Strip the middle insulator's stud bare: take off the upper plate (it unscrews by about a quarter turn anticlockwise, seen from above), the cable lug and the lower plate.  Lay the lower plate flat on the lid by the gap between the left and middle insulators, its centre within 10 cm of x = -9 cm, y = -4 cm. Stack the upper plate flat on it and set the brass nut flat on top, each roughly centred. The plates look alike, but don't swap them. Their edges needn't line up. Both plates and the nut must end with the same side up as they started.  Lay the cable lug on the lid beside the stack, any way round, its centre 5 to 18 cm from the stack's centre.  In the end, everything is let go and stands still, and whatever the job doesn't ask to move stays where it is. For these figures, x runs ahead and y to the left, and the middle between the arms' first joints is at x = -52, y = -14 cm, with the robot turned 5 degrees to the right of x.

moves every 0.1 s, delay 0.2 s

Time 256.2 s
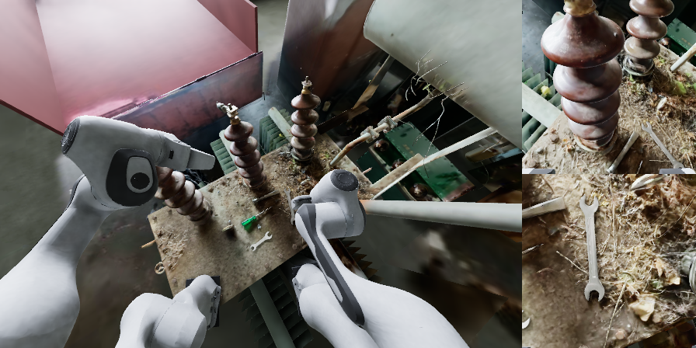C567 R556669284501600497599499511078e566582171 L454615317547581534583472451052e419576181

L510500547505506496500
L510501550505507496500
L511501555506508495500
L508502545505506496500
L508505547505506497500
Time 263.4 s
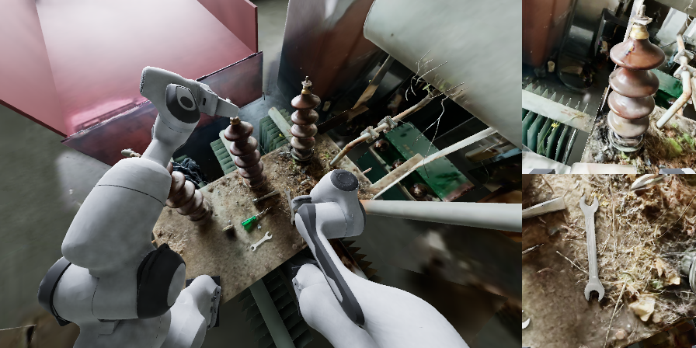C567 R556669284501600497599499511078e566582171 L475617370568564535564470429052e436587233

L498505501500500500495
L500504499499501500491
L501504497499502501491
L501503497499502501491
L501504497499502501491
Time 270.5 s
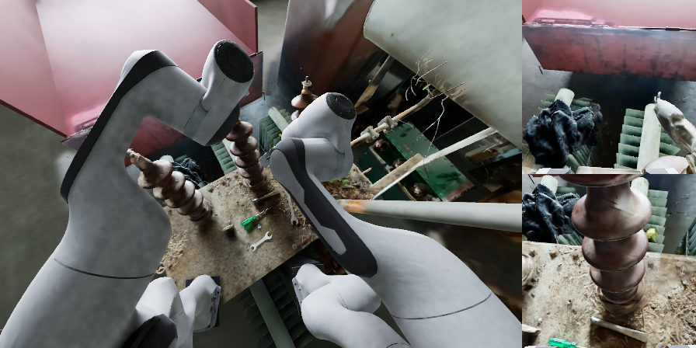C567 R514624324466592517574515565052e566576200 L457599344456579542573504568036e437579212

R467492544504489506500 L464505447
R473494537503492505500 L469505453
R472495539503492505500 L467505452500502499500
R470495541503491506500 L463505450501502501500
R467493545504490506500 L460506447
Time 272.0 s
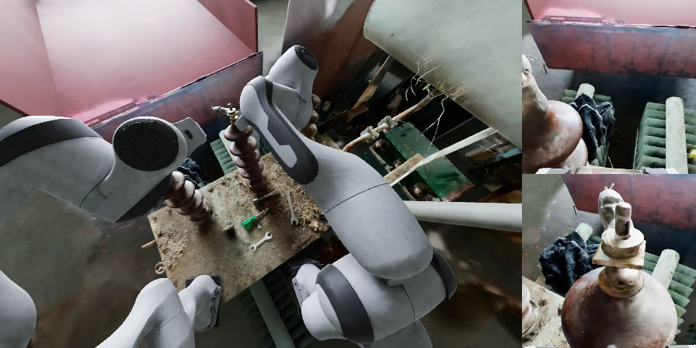C567 R487616358447583517550514585052e552583235 L432602309459579546575501566036e397581181

R489500517500495502500 L463508452504501503500
R494499510500496502500 L461508450504501503500
R496498506500497502500 L465507455504501504500
R497499504500497502500 L467507458503501504500
R498500504499497502500 L470507462503501504500
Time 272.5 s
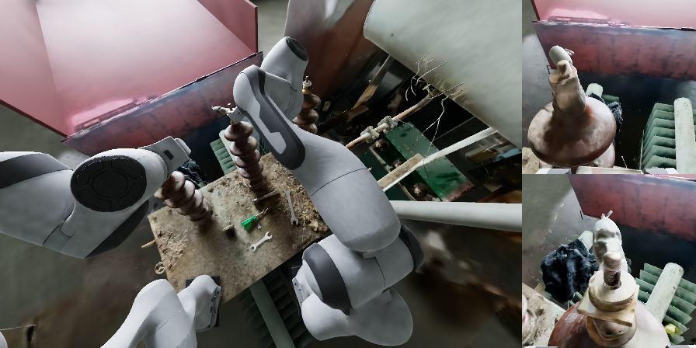C567 R482615364445582517547514587052e548587242 L423603298459578548575499566036e388587171

R498501504 L472507465502501505500
R498502505 L475507468502502505500
R498502504 L477506471502502505500
R498501502 L479505473502501505500
L479505475502501505500
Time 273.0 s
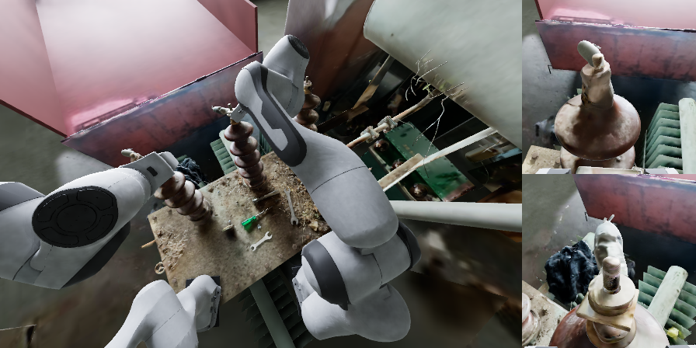C567 R482615365443581515544515588052e548588244 L417604290460577549576498565036e383593163

R500498498 L480505476502501506500
R501498498 L480505476502501506500
R501499498 L481505476502501506500
R501500498 L483504478502500505500
R501500498 L484504481502500505500
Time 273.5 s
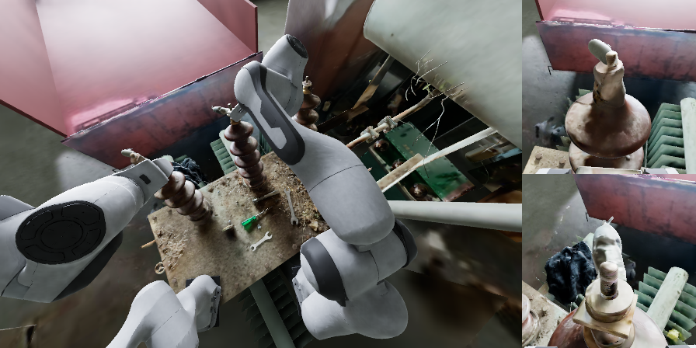C567 R482615365443581514544515588052e548589245 L415605287460577550576498565036e381596159

R501500498 L486504483502500505500
R501500498 L487504484501500505500
R501500498 L487504485501501505500
R501500498 L487503485501500505500
R501500498 L489503486502501504500
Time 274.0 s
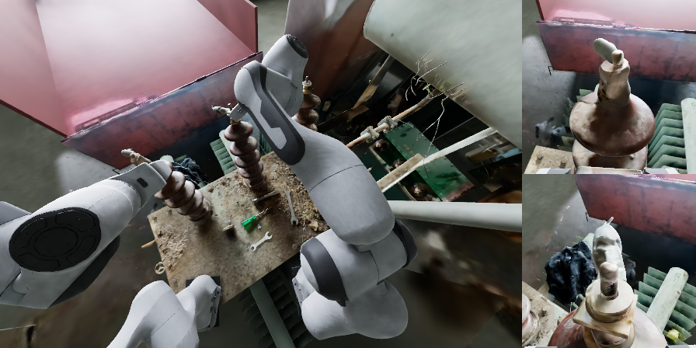C567 R482615365443581514544515588052e548589245 L414605286459577550576498565036e381598157

R501500498 L492502489502501502500
R501500498 L495501493
R501500498 L498500497
R501500498
R501500498 L502499503
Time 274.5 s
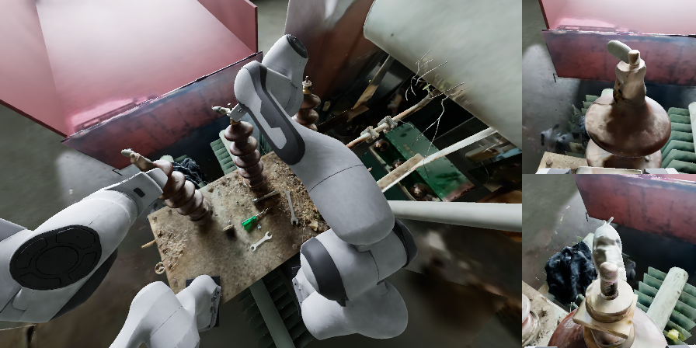C567 R482615365443581514544515588052e548589244 L410606281457574552577499564036e380601153

R501500498 L502499504
R501501498 L502499504
L502499504
L502499504
L502499504
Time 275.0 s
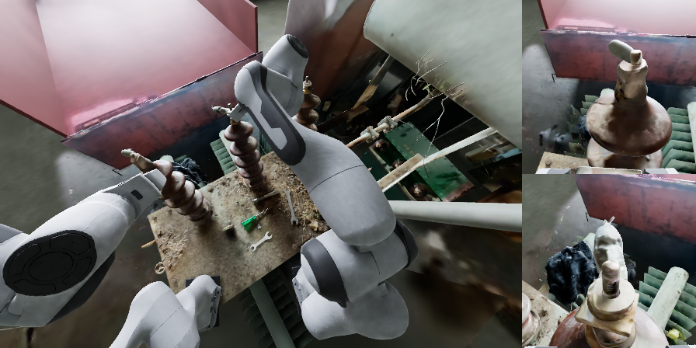C567 R482615365443581514544515588052e548589244 L410606281457574552577499564036e379602153

L502499504
L502499504
L502499504
L501498504
L501498503
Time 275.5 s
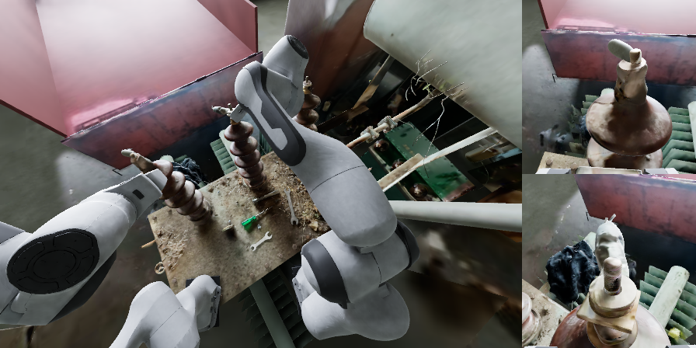C567 R482615364443581514544515588052e548588244 L411606281457574551577500564036e379602153

L500498502
hold
hold
hold
hold
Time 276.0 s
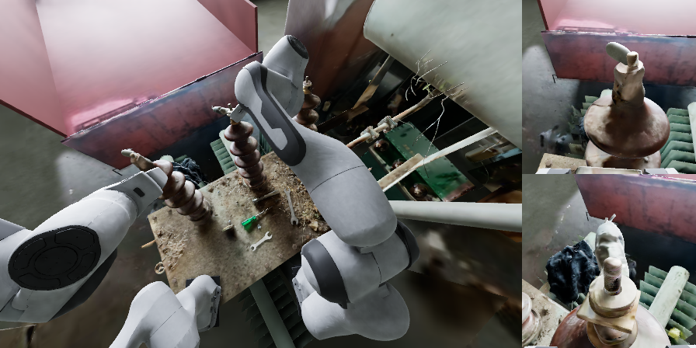C567 R482615364443581514544515588052e548588244 L411605282457574552577500564036e380601154

hold
R492503505 L500501500500500500490
R485507508
R479509511
R475511513
R478509514
R480506515
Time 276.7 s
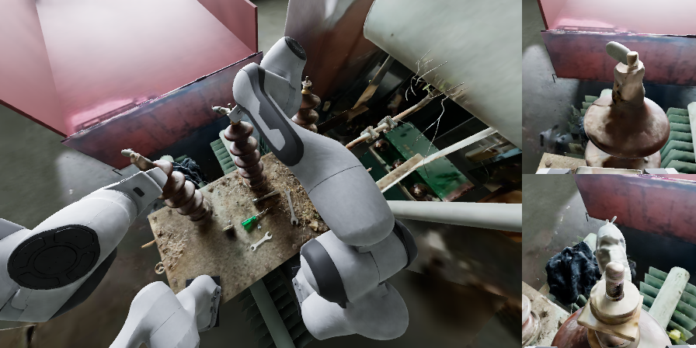C567 R479617365443581514544516588052e547589245 L411606282457574552577500564036e380601154

R482504515
R484503515
R486502513
R486502513
R486502513
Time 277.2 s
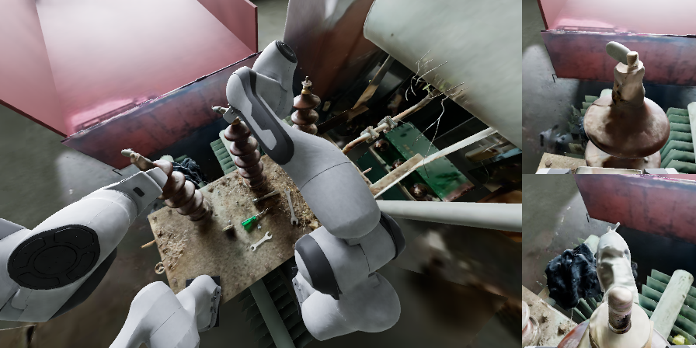C567 R475619367443581514544516588052e545591247 L411606282457574552577500564036e380601154

R485503513
R485503513
R488503511
R490502510
R493502509
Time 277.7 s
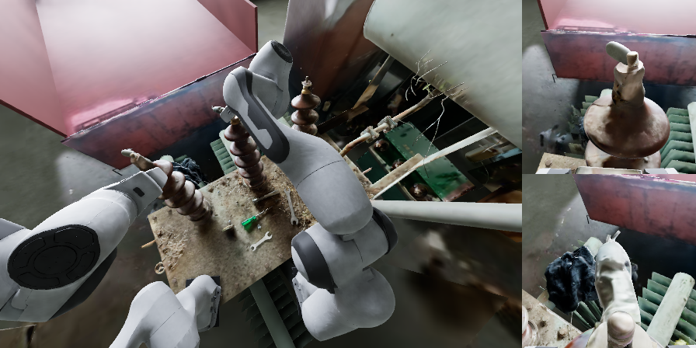C567 R472619368442581514544516588052e544593249 L411606282457574552577500564036e380601154

R494501509
R494501508
R494501508
R495501508
R496499506
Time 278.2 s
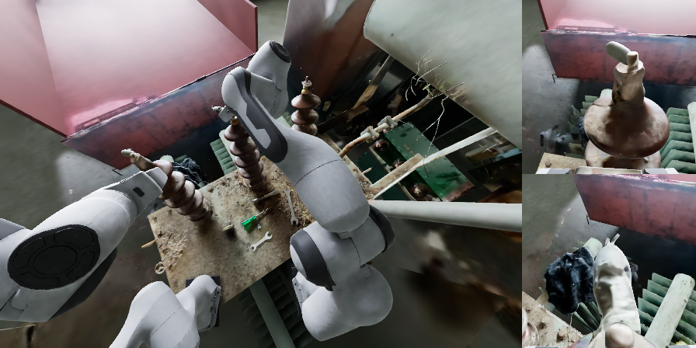C567 R471620369442581514544516588052e543594250 L411606282457574552577500564036e380601154

R498497503
R500496500
R501497498
R502498498
R502500498
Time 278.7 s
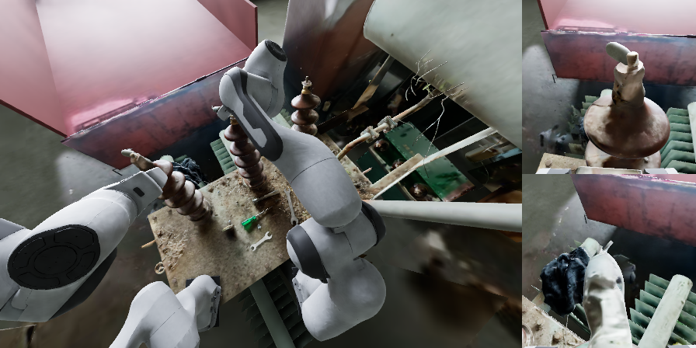C567 R470620371443581515545515588052e542596252 L411606282457574552577500564036e380601154

R502501498
R502501498
R502501498
R502501498
R502501498
R502501498
R502501498
R502500498
R502500499
R502499499
R501499498
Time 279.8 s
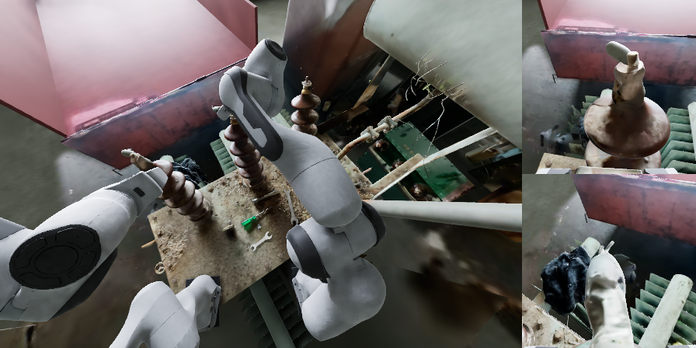C567 R470620371443581514544515588052e542596252 L411606282457574551577500564036e380601154

R501499498
R500499498500500500495
R500499499500500500495
R500500500500500500492
R499500500500500500492
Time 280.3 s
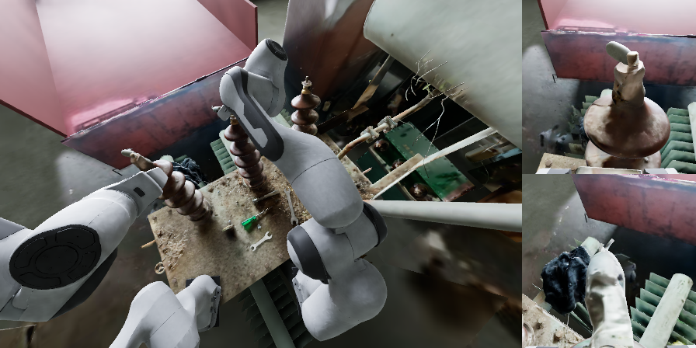C567 R470620370444581514545515588042e542596252 L411606282457574552577500564036e380601154

R499501500500500500495
R499500501501500500492
R500501502501501500492
R500500502501501500495
R500500502501501500495
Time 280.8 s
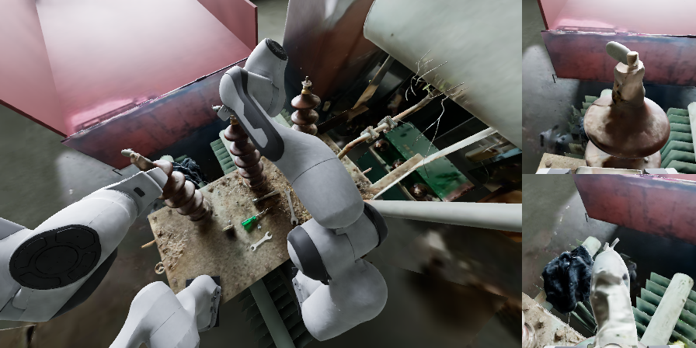C567 R470620370444581514544516588033e543595252 L411606282457574552577500564036e380601154

R500500502501501500506
hold
hold
hold
hold
hold
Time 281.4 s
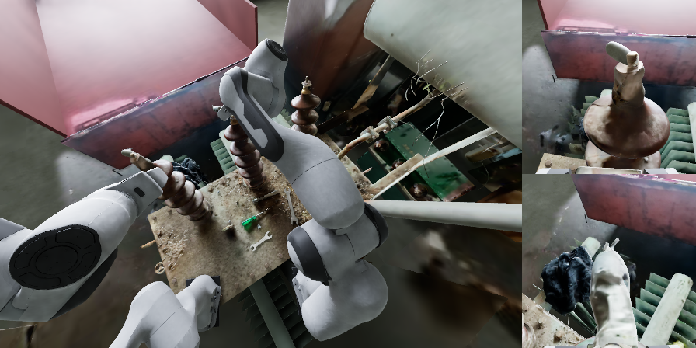C567 R470620370444581515545515588033e543595252 L411606282457574552577500564036e380601154

R499496502502500501500
R497491502504500502500
R496485504504500502500
R495480505504500502500
R495477506502499502500
R494475507
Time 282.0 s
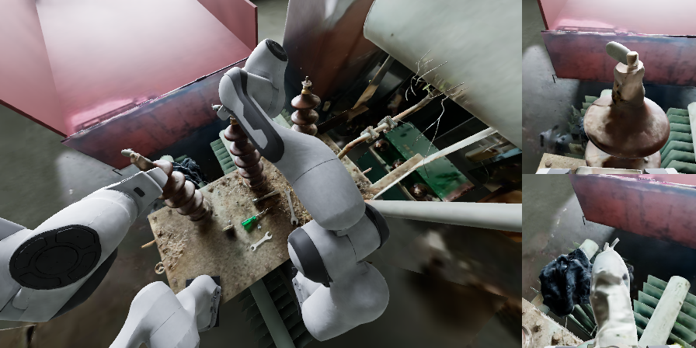C567 R470618370443580517545513588033e543595251 L411606282457574552577500564036e380601154

R494474507
R494474507
R494474504
R494475500
R493480487
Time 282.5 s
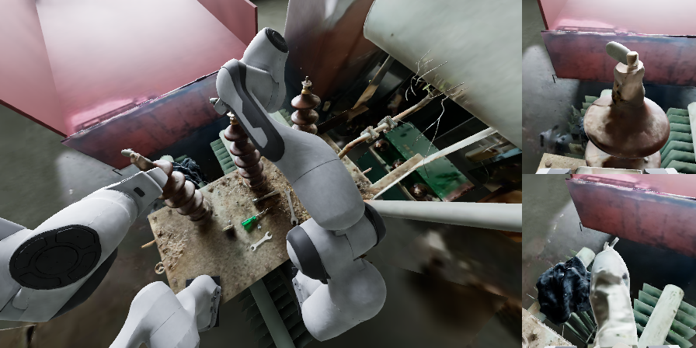C567 R469610372442579520546512588033e542596252 L411606282457574552577500564036e380601154

R491485476499497501500
R489491462499496501500
R488493450500496502500
R489493442500495502500
R495495452500496501500
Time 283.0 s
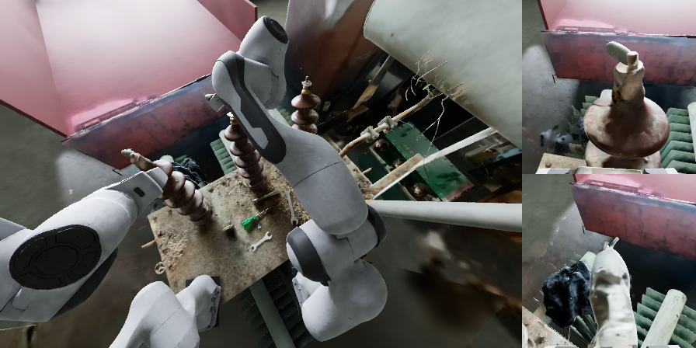C567 R466605366441578519545512589033e543593249 L411606282457574552577500564036e380601154

R497499451500495501500
R497502451501495502500
R495505448502494502500
R495505456501494502500
R494509455501494503500
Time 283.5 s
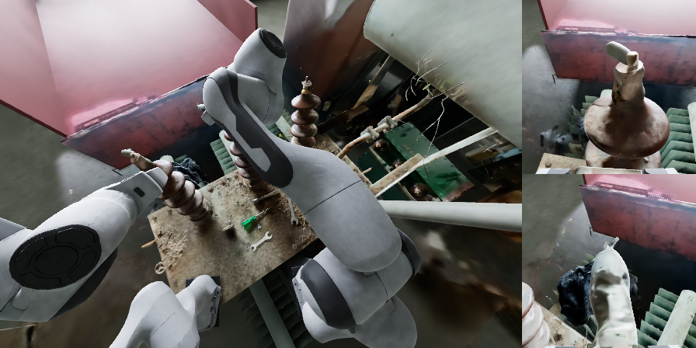C567 R463604351440578519543511590033e547585235 L411606282457574552577500564036e380601154

R494514455502494504500
R492519452502494505500
R493516460501495505500
R494520461501495505500
R494523463501495505500
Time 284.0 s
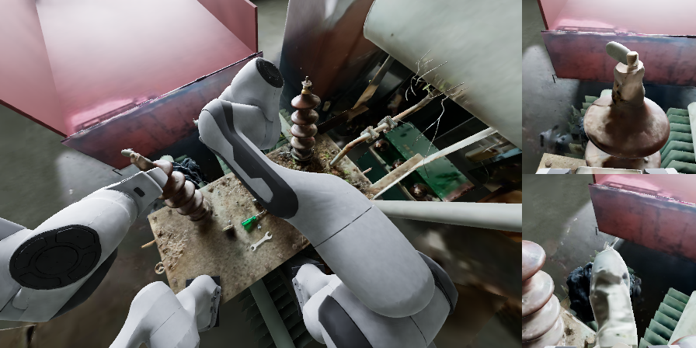C567 R461610337439577519540509591033e551580224 L411606282457574552577500564036e380601154

R493529463502494506500
R494523470501495505500
R494526470501495505500
R493527471501495505500
R492531469502495506500
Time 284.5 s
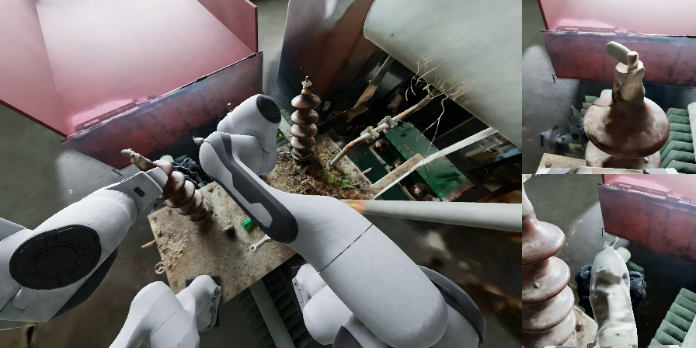C567 R459621327436575519537508592033e554578217 L411606282457574552577500564036e380601154

R493524474501495505500
R493526474502496505500
R492526473502496505500
R491530471502495505500
R492523475501496505500
